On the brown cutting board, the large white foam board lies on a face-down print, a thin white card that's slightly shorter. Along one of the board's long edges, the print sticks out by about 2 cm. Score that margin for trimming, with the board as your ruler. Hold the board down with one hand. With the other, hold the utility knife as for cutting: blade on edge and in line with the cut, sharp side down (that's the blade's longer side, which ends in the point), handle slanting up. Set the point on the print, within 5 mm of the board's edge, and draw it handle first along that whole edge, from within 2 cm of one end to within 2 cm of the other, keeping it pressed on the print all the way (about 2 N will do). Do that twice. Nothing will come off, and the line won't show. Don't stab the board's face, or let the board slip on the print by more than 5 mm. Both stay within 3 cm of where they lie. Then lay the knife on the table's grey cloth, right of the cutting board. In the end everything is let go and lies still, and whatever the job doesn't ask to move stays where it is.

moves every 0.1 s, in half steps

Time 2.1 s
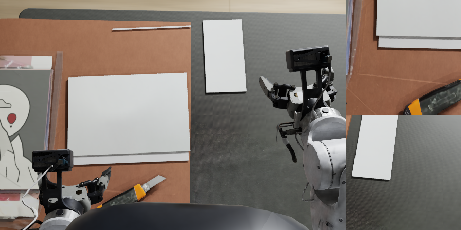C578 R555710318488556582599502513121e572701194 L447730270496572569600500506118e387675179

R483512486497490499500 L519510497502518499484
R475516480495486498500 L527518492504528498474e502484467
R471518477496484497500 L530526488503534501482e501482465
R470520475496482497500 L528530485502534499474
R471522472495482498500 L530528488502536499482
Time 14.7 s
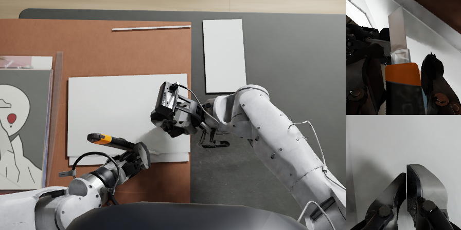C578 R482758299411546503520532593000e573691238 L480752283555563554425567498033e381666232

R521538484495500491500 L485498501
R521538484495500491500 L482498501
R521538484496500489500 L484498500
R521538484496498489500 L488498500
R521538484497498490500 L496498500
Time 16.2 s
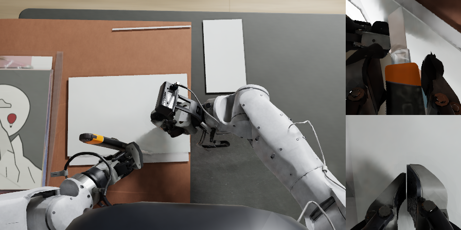C578 R482758299411546503520532593000e573691238 L476752283555563554425566499033e379663231

R521538484497500490500 L484504500
R521538484497500490500 L482504501
R521538484497500490500 L482504501
R521538484496500489500 L481504499
R521538484496500489500 L481504499
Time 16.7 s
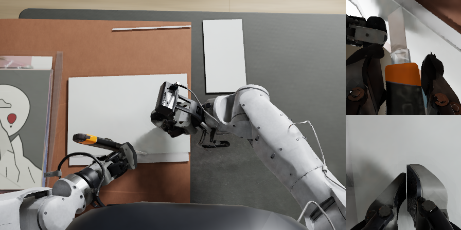C578 R482758299411546503520532593000e573691238 L472752283556563554426567499033e378662230

R521538484496500489500 L487502501
R521538484497500490500 L491502500e500492509
R521538484497500490500 L496502500e500494509
R521538484495500491500 L497504499
R521538484494500489500
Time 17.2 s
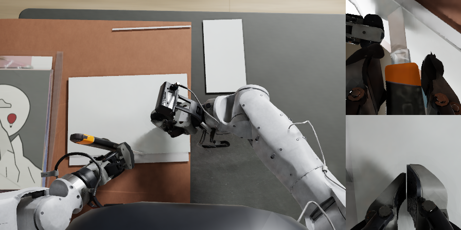C578 R482758299411546503520532593000e573691238 L471752283555563554425567499033e377660231

R521538484496500489500
R521538484496500489500
R521538484497500490500
R521538484497500490500
R521538484497500490500
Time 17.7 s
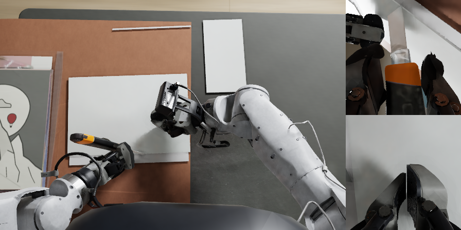C578 R482758299411546503520532593000e573691238 L471752283555563554425567499033e377660231

R521538484496500489500
R521538484496500489500
R521538484497500490500 L502488499
R521538484497500490500 L506476499
R521538484495500491500 L537476500501500502490
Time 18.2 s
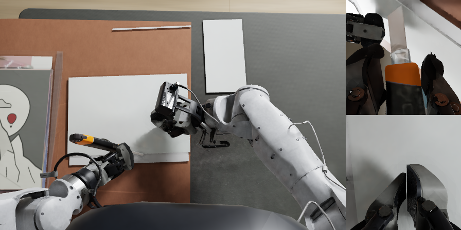C578 R482758299411546503520532593000e573691238 L471751283554565554424565498033e377660231

R521538484494500489500 L568480504
R521538484496500489500 L567482502502502499490
R521538484496498489500 L563486502
R521538484497498490500 L563490502501500502490
R521538484497500490500 L563490502
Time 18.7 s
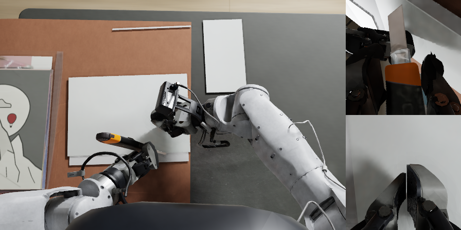C578 R482758299411546503519532593000e572691238 L486748283552566554422563499033e384667236

R521538484496500489500 L538492502
R521538484496500489500 L527498503
R521538484497500490500 L528502505501500502490
R521538484497500490500 L531500503
R521538484496500489500 L527498503
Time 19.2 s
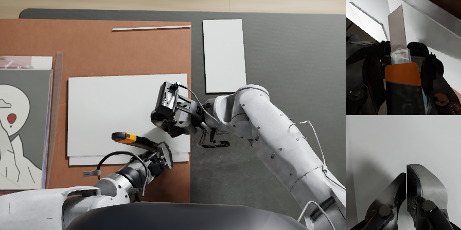C578 R482758299411546503520532593000e572691238 L493749283552566554422562499033e390671238

R521538484496500489500 L520498503
R521538484497500490500 L518498504
R521538484497500490500 L518498504
R521538484496500489500 L518498504
R521538484494500489500 L517498502
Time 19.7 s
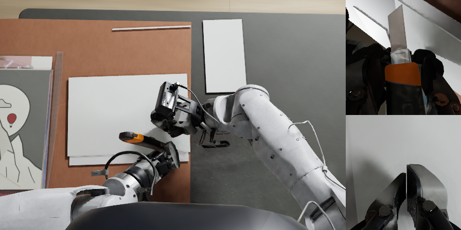C578 R482758299411546503520532593000e573691238 L497750283552566554422562499033e393673239

R521538484495500491500 L511498503
R521538484497500490500 L505496502
R521538484496500489500 L504496503
R521538484496500489500 L504496503
R521538484497500490500 L505494502
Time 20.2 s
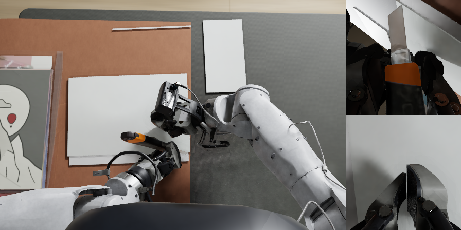C578 R482758299411546503520532593000e572691238 L498750283552566554422562499033e393674239

R521538484497500490500 L505494502
R521538484496500489500 L503496501
R521538484496500489500
R521538484497500490500
R521538484497500490500
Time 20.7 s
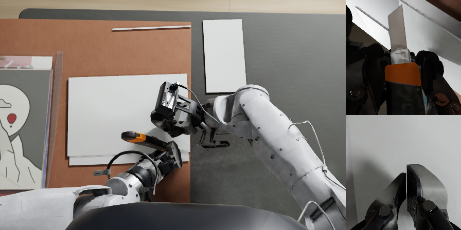C578 R482758299411546503520532593000e573691238 L498750283552566555422562499033e394674239

R521538484497500490500
R521538484496500489500
R521538484494500489500 L501504502
R521538484495500491500 L501508502
R521538484497498490500 L501512502
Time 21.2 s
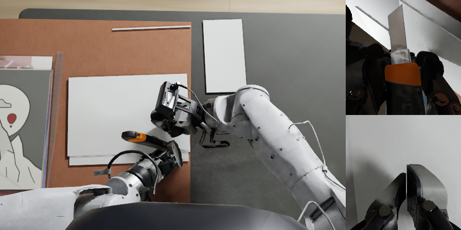C578 R482758299411546503520532593000e573691238 L498750284552565555422563499033e394674239

R521538484496498489500 L500512500
R521538484496500489500 L499510498
R521538484496500489500 L499506498
R521538484497500490500 L500504496
R521538484497500490500 L501504497
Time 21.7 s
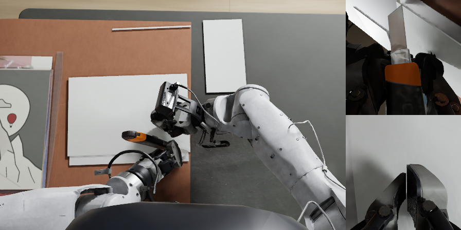C578 R482758299411546503519532593000e572691238 L498751284552565555422563499033e394674239

R521538484497500490500 L501504497
R521538484496500489500
R521538484496500489500
R521538484496500489500
R521538484495500491500
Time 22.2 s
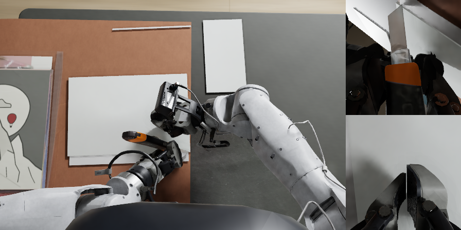C578 R482758299411546503520532593000e572691238 L498751284552565555422563499033e394674239

R521538484495500491500
R521538484497500490500
R521538484496500489500
R521538484496500489500
R521538484496500489500 L496502500
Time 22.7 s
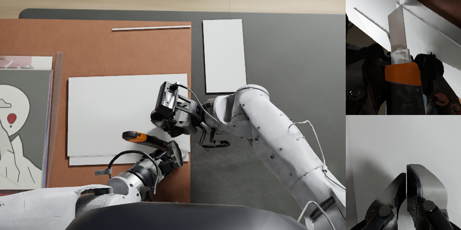C578 R482758299411546503520532593000e572691238 L498751284552565555422563499033e394674239

R521538484497500490500 L492502502
R521538484497500490500 L485502501
R521538484497500490500 L478502501
R521538484496500489500 L469502501
R521538484496500489500 L464502501
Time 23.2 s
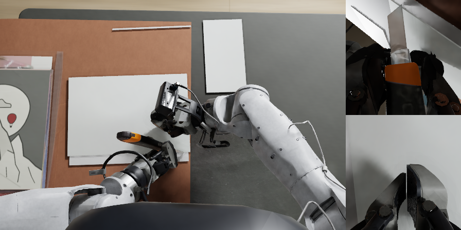C578 R482758299411546503520532593000e573691238 L495751284553565554423563499033e392673238

R521538484497500490500 L462502501
R521538484495500491500 L462502501
R521538484495500491500 L462502501
R521538484496500489500 L460500502
R521538484496500489500 L460500502
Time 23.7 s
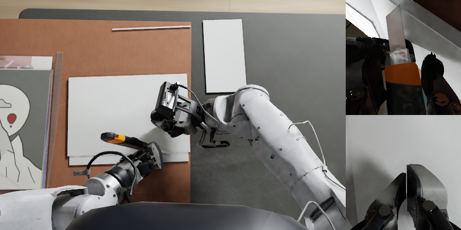C578 R482758299411546503520532593000e572691238 L486752284553565554422563499033e386669236

R521538484496500489500 L460500502
R521538484497500490500 L462500501
R521538484497500490500 L462500501
R521538484495500491500 L462500502
R521538484494500489500 L462498502
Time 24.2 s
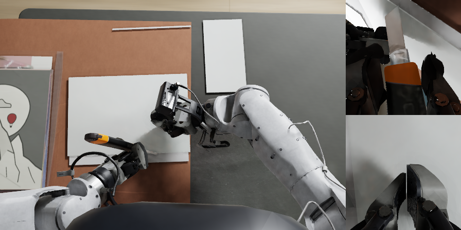C578 R482758299411546503520532593000e573691238 L478752283553565554422563499033e381664234

R521538484496500489500 L460498502
R521538484496498489500 L462498501
R521538484497498490500 L462498502
R521538484497500490500 L464498501
R521538484496500489500 L476498502
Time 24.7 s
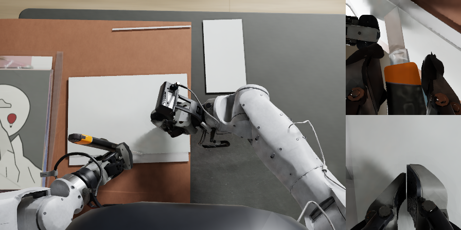C578 R482758299411546503519532593000e572691238 L470752283552566554422563499033e377660231

R521538484496500489500 L480498502
R521538484496500489500 L480498502
R521538484497500490500 L479498503
R521538484497500490500 L483498502
R521538484497500490500 L483498502
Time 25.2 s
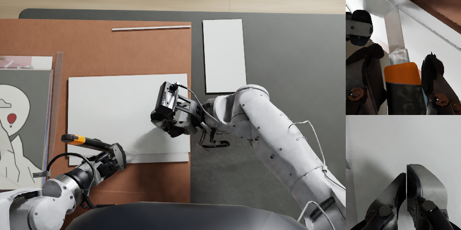C578 R482758299411546503519532593000e572691238 L466752283552566554422563499033e375658230

R521538484496500489500 L481498503e496486505
R521538484496500489500 L481498503e494484506
R521538484496500489500 L484498504
R521538484495500491500 L491498505
R521538484495500491500 L494498506
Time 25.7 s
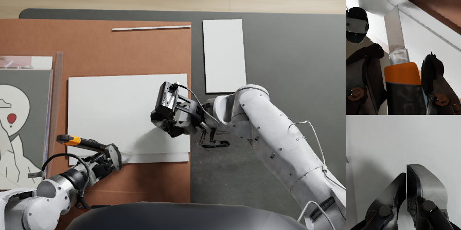C578 R482758299411546503520532593000e572691238 L464752282553566554422563499033e374656230

R521538484497500490500 L496498505
R521538484496500489500 L496498505
R521538484496500489500 L496498505
R521538484496500489500 L496498505
R521538484497500490500
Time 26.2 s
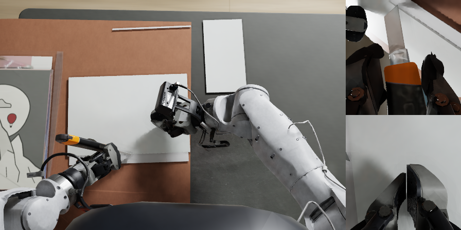C578 R482758299411546503520532593000e572691238 L463752283552566554422563499033e374656230

R521538484497500490500
R521538484497500490500
R521538484496500489500
R521538484496500489500 L510488501
R521538484495500491500 L521476500
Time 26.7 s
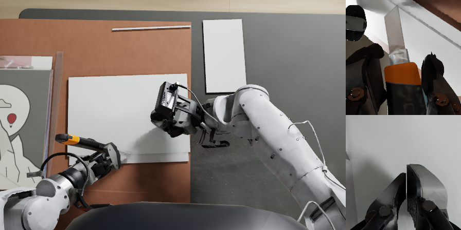C578 R482758299411546503520532593000e573691238 L464751283551566554422562499033e375656231

R521538484495500491500 L550478500501500502490
R521538484496500489500 L570488503
R521538484496500489500 L584490499500502500490
R521538484496500489500 L581492499
R521538484497500490500 L583492498500502500490
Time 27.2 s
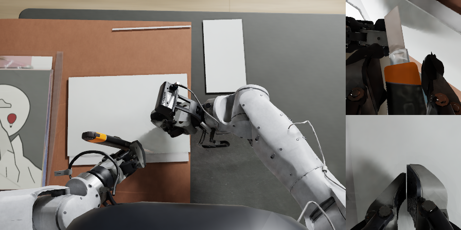C578 R482758299411546503520532593000e572691238 L479749284549568555420560498033e382663236

R521538484497500490500 L577494499
R521538484497500490500 L547496499500502500490
R521538484496500489500 L538500499
R521538484496500489500 L539504501501500502490
R521538484495500491500 L546502500
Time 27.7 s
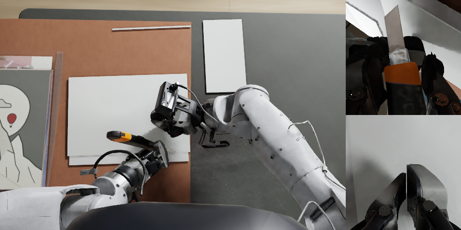C578 R482758299411546503520532593000e573691238 L491749284549568555419559499033e390669240

R521538484495500491500 L537504500
R521538484496500489500 L530502500
R521538484496498489500 L523502501
R521538484496498489500 L521500500
R521538484497500490500 L513500499501500502490
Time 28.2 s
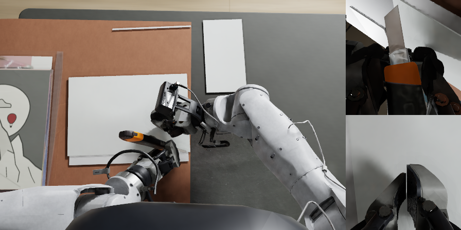C578 R482758299411546503520532593000e572691238 L497750284548568555419558499033e394672242

R521538484497500490500 L508504498
R521538484497500490500 L506510499
R521538484496500489500 L504512498
R521538484496500489500 L505512497
R521538484497500490500 L504508495
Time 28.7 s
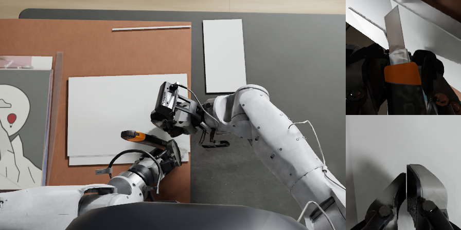C578 R482758299411546503520532593000e572691238 L498751285548568556419558500033e396673242

R521538484497500490500 L503506494
R521538484496500489500 L502504495
R521538484494500489500 L502504495
R521538484495500491500 L502504495
R521538484497500490500 L502504495
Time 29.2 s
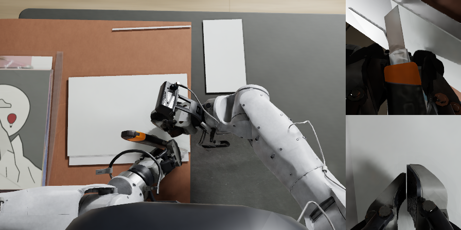C578 R482758299411546503520532593000e572691238 L498751285548568556419558500033e396673242

R521538484496500489500 L502504495
R521538484496500489500 L502504495
R521538484497500490500 L502504495
R521538484497500490500 L502504495
R521538484496500489500 L502498495
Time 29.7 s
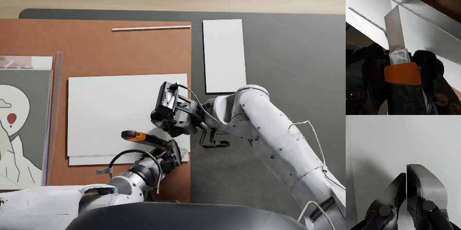C578 R482758299411546503520532593000e572691238 L498751285548568556419558500033e396673242

R521538484496500489500 L502494495
R521538484497500490500 L502492495
R521538484497500490500 L501490497
R521538484497500490500 L502490499
R521538484496500489500 L501492502
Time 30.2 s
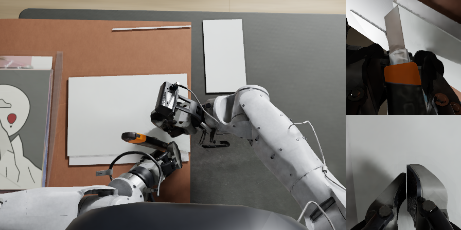C578 R482758299411546503520532593000e573691238 L498750283548568555418558500033e395673242

R521538484494500489500 L502494504
R521538484495500491500 L502496504
R521538484497498490500 L502496504
R521538484496498489500 L502494504
R521538484496500489500 L502496504
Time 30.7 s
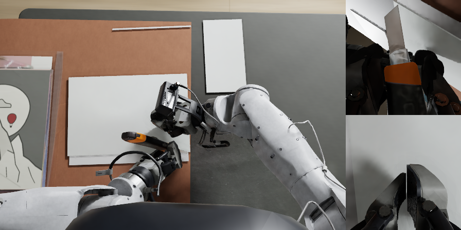C578 R482758299411546503519532593000e572691238 L498750284548568555418558500033e395673242

R521538484496500489500 L501496502
R521538484497500490500
R521538484497500490500
R521538484497500490500
R521538484496500489500
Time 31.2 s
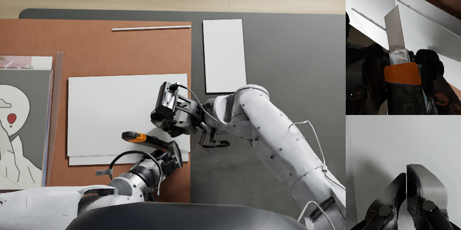C578 R482758299411546503519532593000e572691238 L498750284548568555419558500033e395673242

R521538484496500489500 L500504500
R521538484496500489500 L501508502
R521538484495500491500 L500512500
R521538484495500491500 L501514497
R521538484497500490500 L503510496
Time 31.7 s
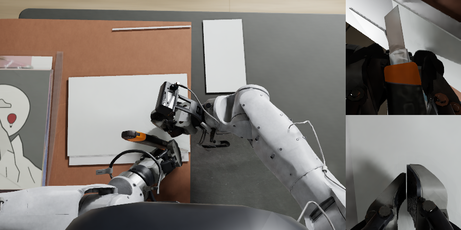C578 R482758299411546503520532593000e572691238 L498751285548568556419558500033e396673242

R521538484496500489500 L503506496
R521538484496500489500 L500506496
R521538484496500489500 L500506496
R521538484497500490500 L500504496
R521538484497500490500 L500504496
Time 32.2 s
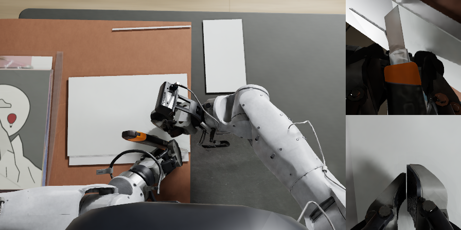C578 R482758299411546503520532593000e572691238 L498751285548568556419558500033e396674242

R521538484497500490500 L500504496
R521538484496500489500 L500504496
R521538484496500489500 L500500496
R521538484495500491500 L500496496
R521538484495500491500 L501494493
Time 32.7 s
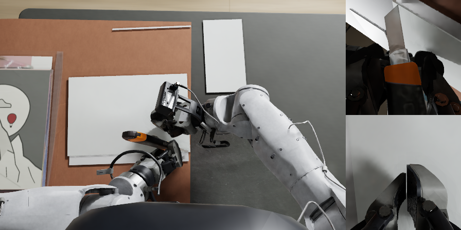C578 R482758299411546503520532593000e572691238 L498751284548568555419558500033e396674242

R521538484496500489500 L501492493
R521538484496500489500 L499492498
R521538484496500489500 L498496501
R521538484497500490500 L499496503
R521538484497500490500 L499496503
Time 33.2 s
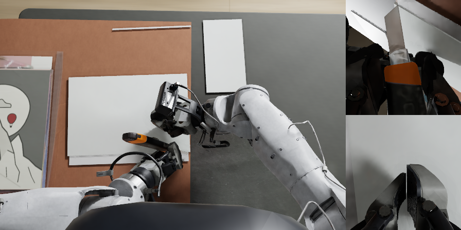C578 R482758299411546503520532593000e572691238 L498751283548568555418558500033e396673242

R521538484497500490500 L499496503
R521538484496500489500
R521538484496500489500
R521538484495500491500
R521538484495500491500
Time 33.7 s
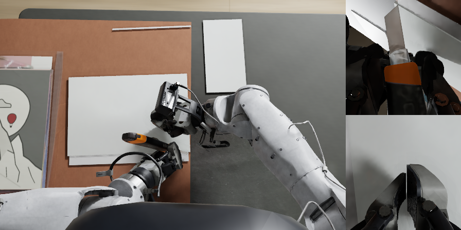C578 R482758299411546503520532593000e573691238 L498750283548568555419558500033e395673242

R521538484496500489500
R521538484496498489500
R521538484496498489500
R521538484497500490500
R521538484497500490500
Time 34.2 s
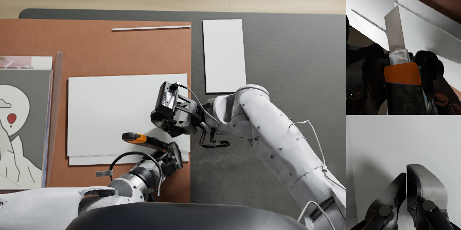C578 R482758299411546503520532593000e572691238 L498750283548568555419558500033e395673242

R521538484497500490500
R521538484496500489500 L500502500
R521538484496500489500 L500504500
R521538484496500489500 L500506500
R521538484497500490500 L500506500
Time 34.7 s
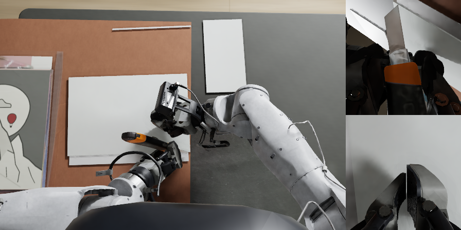C578 R482758299411546503520532593000e572691238 L498751284548568555419558499033e395673242

R521538484497500490500 L502506499
R521538484497500490500 L503506496
R521538484494500489500 L503506496
R521538484494500489500 L501506497
R521538484497500490500 L501506497
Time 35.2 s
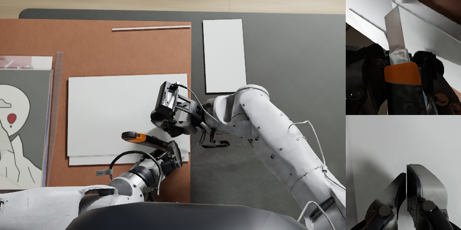C578 R482758299411546503520532593000e572691238 L498751284548568556419558499033e396674242

R521538484497500490500 L503504496
R521538484496500489500 L503504496
R521538484496500489500 L502504495
R521538484497500490500 L502504495
R521538484497500490500 L503502496
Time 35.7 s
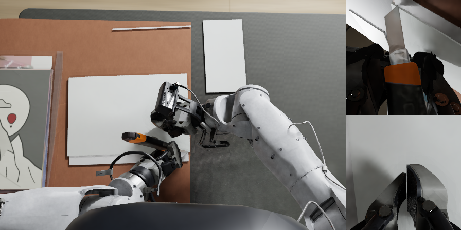C578 R482758299411546503520532593000e573691238 L498751284548568555419558500033e396674242

R521538484497500490500
R521538484496500489500
R521538484494500489500
R521538484495500491500 L498502501
R521538484497500490500 L496504502
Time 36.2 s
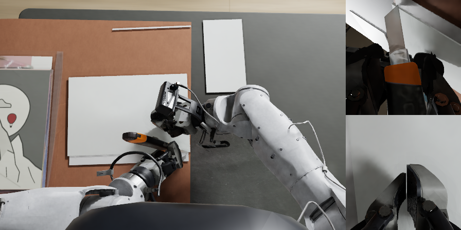C578 R482758299411546503520532593000e572691238 L498752284548568555419558500033e396674242

R521538484496498489500 L495504503
R521538484496498489500 L492502502
R521538484496500489500 L488502502
R521538484497500490500 L485502501
R521538484497500490500 L483502502
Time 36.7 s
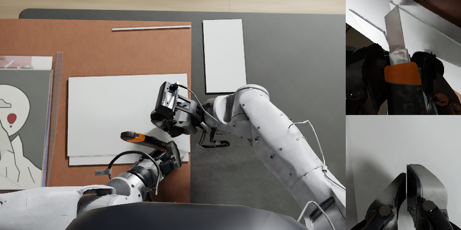C578 R482758299411546503519532593000e572691238 L497752284549568555419559500033e395673242

R521538484497500490500 L483502502
R521538484496500489500 L483502502
R521538484496500489500 L484502500
R521538484495500491500 L484502500
R521538484495500491500 L484502500
